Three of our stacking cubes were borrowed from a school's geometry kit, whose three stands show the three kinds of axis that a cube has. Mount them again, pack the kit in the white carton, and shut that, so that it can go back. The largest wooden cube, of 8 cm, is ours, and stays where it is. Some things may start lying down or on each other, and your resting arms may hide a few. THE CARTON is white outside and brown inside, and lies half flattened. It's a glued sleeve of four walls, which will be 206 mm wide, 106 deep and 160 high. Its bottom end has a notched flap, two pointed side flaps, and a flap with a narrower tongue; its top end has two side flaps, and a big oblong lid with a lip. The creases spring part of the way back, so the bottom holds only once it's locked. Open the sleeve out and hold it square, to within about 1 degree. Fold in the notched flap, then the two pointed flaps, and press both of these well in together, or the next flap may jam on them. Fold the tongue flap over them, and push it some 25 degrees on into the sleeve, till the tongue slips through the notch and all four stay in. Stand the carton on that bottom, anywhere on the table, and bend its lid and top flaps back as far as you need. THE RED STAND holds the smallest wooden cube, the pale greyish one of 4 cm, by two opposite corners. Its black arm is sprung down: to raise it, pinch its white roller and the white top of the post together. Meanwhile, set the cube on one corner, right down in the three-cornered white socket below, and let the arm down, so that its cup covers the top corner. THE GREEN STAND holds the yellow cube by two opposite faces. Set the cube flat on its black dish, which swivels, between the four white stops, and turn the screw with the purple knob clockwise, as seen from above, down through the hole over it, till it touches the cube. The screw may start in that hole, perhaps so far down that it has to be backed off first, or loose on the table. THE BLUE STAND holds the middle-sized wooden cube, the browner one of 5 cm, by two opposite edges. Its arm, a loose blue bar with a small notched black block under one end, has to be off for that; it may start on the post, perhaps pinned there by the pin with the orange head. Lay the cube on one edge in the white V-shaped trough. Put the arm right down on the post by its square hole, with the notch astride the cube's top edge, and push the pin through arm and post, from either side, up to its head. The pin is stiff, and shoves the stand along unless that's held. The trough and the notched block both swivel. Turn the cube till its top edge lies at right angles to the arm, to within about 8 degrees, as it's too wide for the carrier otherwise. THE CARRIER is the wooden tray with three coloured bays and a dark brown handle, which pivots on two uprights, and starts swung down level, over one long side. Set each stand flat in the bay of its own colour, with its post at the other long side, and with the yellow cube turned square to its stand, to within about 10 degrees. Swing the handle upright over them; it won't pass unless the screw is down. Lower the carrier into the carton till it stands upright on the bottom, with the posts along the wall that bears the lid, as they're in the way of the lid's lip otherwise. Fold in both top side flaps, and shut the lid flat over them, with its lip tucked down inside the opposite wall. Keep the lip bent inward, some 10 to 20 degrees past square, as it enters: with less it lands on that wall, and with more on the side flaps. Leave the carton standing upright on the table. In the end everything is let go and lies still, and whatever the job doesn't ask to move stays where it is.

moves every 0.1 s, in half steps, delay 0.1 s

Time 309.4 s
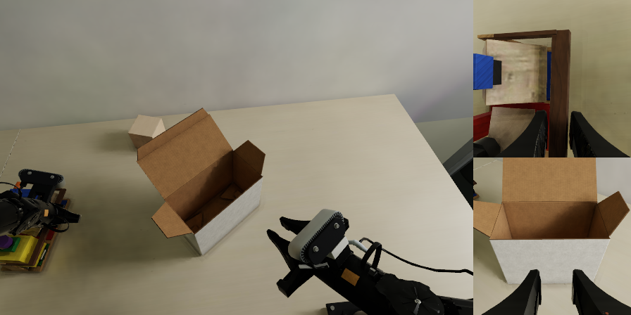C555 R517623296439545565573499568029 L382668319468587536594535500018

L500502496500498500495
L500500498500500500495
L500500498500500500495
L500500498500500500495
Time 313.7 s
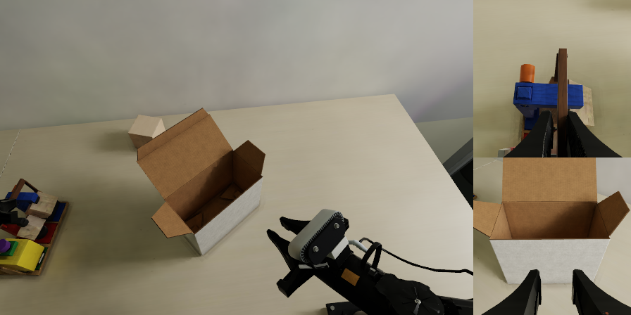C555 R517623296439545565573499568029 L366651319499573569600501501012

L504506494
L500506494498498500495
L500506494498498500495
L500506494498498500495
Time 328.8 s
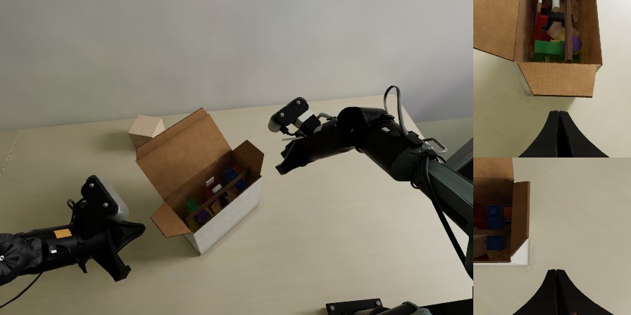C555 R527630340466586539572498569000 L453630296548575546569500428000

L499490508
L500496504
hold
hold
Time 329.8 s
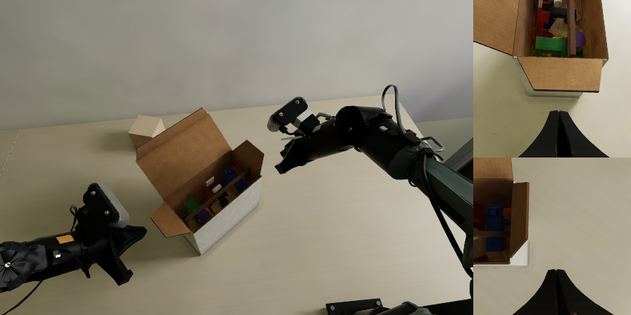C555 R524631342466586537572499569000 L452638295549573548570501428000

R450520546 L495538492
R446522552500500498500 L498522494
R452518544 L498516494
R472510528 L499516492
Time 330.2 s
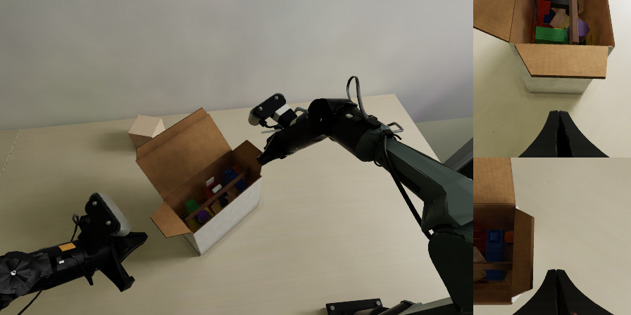C555 R516636349466587535572500570000 L452641295549572550570502428000

R489500515 L499516492494500502500
R495496510 L521518512494500502500
R498496506 L543514534
R498496506 L539506535
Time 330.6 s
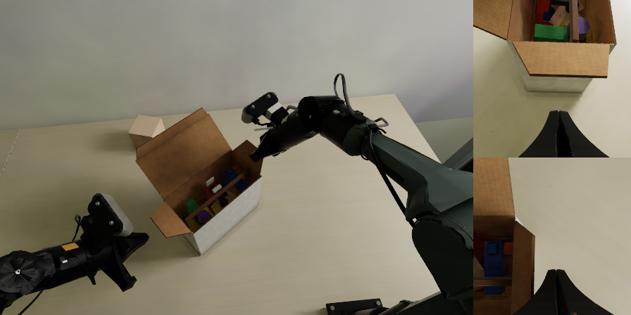C555 R515636350466587535572501569000 L454643296548574548569502428000

R475492486 L539478539
R455488464 L541458537
R459488463 L534460529
R456496452500500502500 L534460531
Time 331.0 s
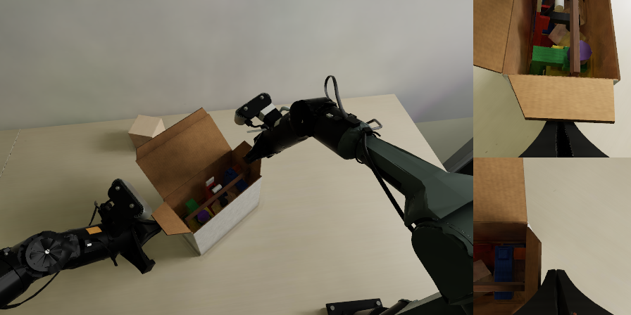C555 R510635348466587536572499570000 L460640302548573548571500429000

R452504446 L540460531
R460506453 L534468525
R467522461 L538480529
R475536468 L542492531
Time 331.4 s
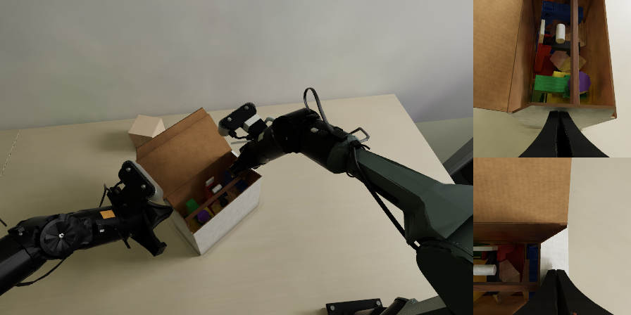C555 R502636341466587536572499570000 L465635308547574548571501429000

R477542468 L543496534500502500500
R484532477 L530496525
R493522485 L524504520
R499516490 L521510518
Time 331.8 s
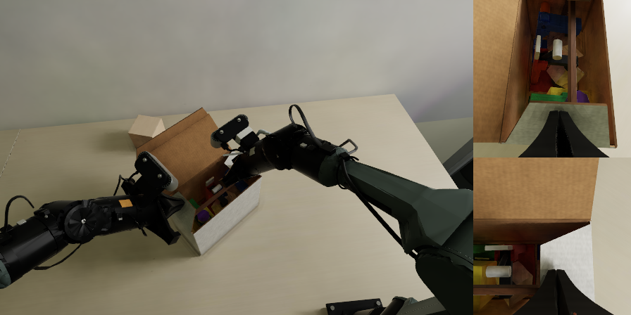C555 R499639338465586537572499569000 L470636312547574547570500429000

R503514492 L519512518
R503514492 L517512513
R503514492 L515510511
R503514492 L515510511
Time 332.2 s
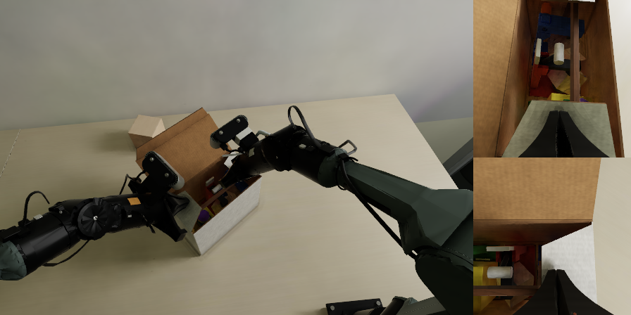C555 R499639338465586538572499569000 L472638314547574547571500429000

R503512492 L515510511
R502510494 L515510509
R502506496 L513508507
L510504503
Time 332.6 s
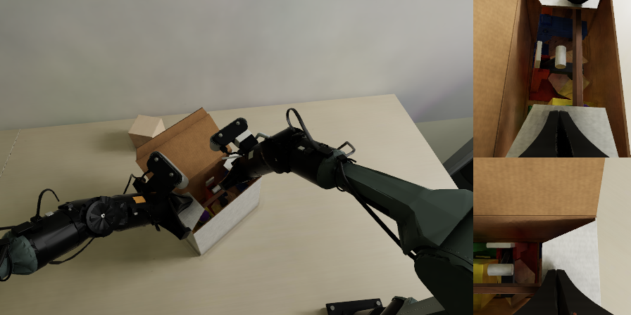C555 R499641337465586537572499569000 L473640315547574548571500430000

L508500501
L508498501
L506500500
L506500498
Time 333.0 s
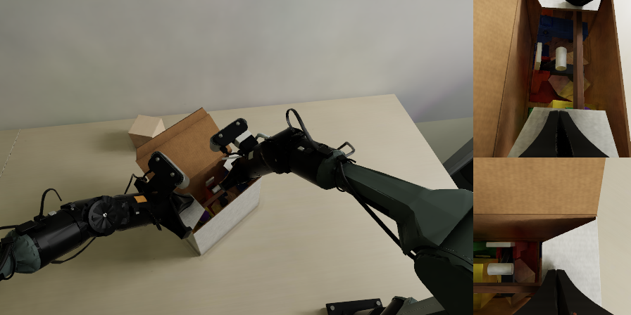C555 R499641337466586537572499569000 L474641316547574548571500430000

L506500498
L504500498
hold
hold
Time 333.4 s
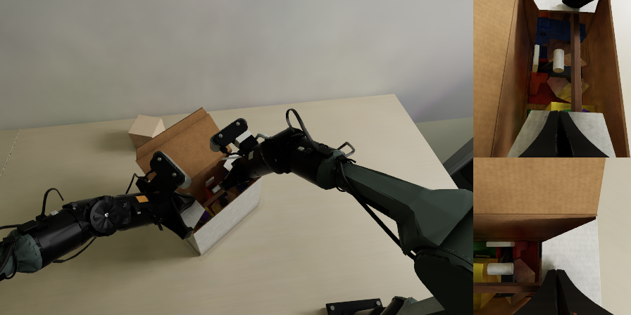C555 R499641337466586537572499569000 L474641316548574548570501429000

hold
R526466480 L476472476
R551432462 L452444452
R574428428 L417440455
R584436407 L394452473
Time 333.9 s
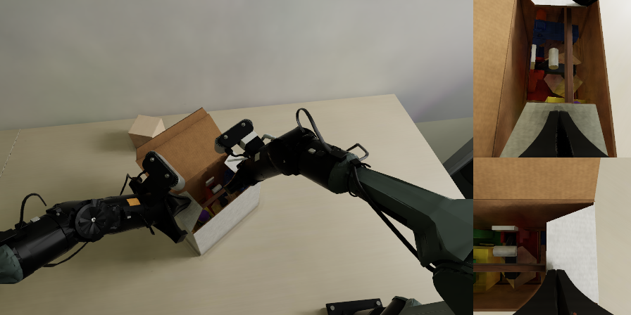C555 R505635330466587535572500569000 L469633311549573548570501428000

R558464404494516505500 L381476506
R527482414487534507500 L377488528500502502500
R489494433479556510500 L387494555
R466502445475570514500 L399494578502504500500
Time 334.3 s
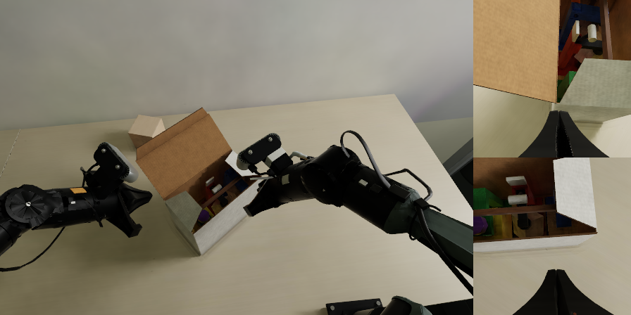C555 R512632316469589534579504561000 L451631315547574548571501430000

R454506452471580516500 L406496591
R447506458471582516500 L408496595
R445506457469584515500 L439496559
R445506457469582515500 L472494524
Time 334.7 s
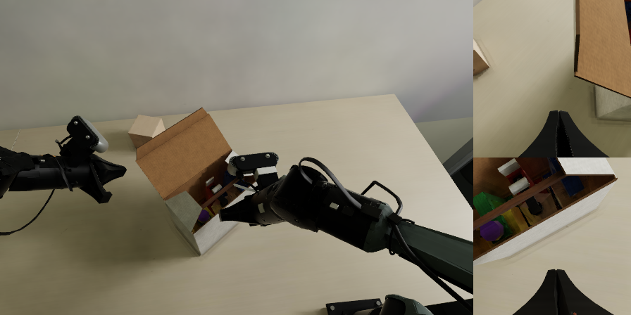C555 R505636306479593529597517514000 L433631332546574549571502430000

R445508455469582515500 L516494519
R443508455469582514500 L542492531
R444508453469582514500 L557492545
R442508449467582515500 L558492551
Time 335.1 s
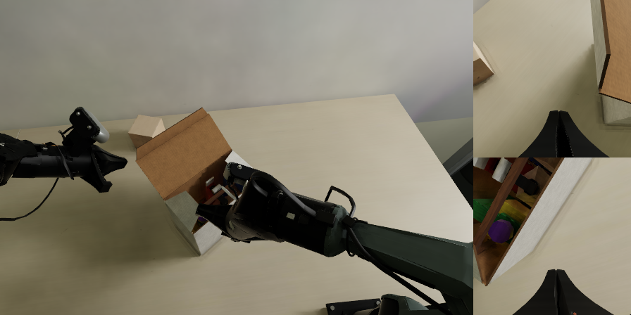C555 R496639298486597521592521466000 L438631336548574547569501428000

R461502465477556512500 L535494535
R478494480487530507500 L515496517
R489490493496510506500 L524492480
R492488499 L544486451
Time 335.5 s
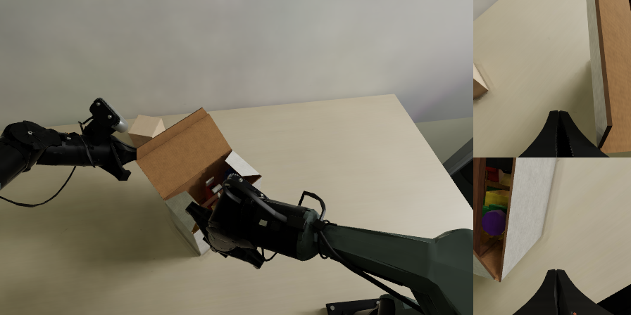C555 R492641293486598516580520444000 L444631340548574547569501428000

R492488499 L560478431
R492490499 L563474421
R494490500 L563474419
R496492500 L563478419500498498500
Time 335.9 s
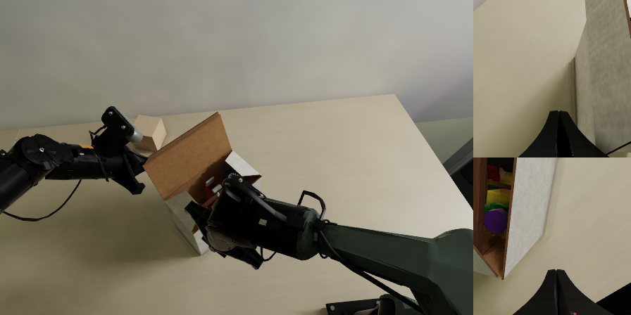C555 R491640293485598515580521444000 L454627330548574548569501428000

R498494500 L543494441491498489540
L525510462481496482540
L512522479474498476540
L507530485466500469540
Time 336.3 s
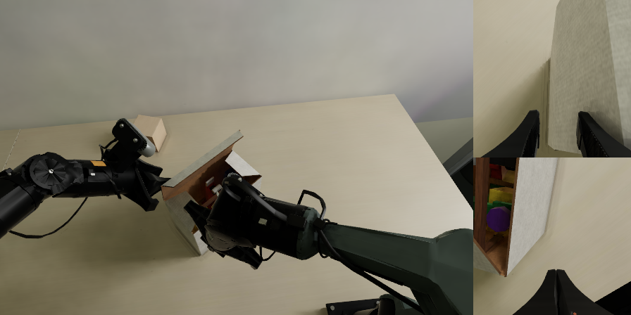C555 R491640293485598515580521444000 L462626322552573544570492429045

L505536484463504467533
L507538483461506467517
L512540477461506465500
L516540473463506465500
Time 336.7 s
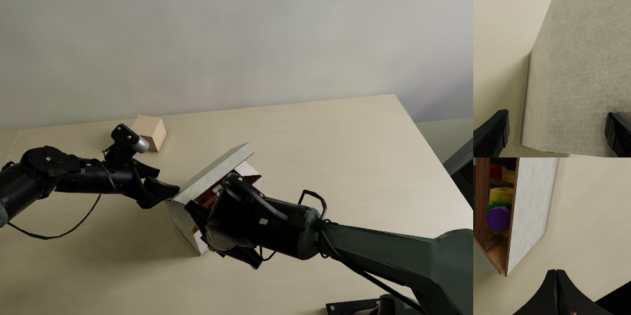C555 R491639293484598515580521444000 L462632322565570530567466434077

L521546466465506467500
L525554460465506467500
L519538467476504478500
L512522475487504487500
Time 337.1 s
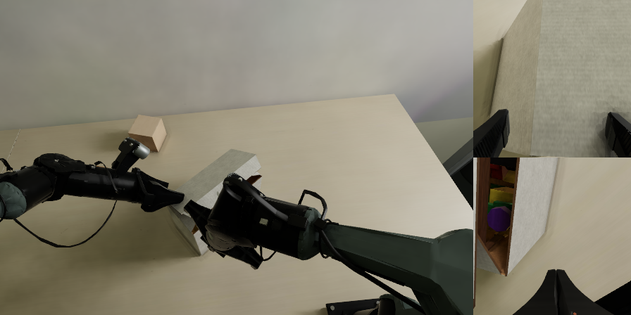C555 R491639293484598515580521444000 L465639319576562519559444442077

L506510480494504496500
L504508480496506498500
L502508480496506498500
L502508480496504498500
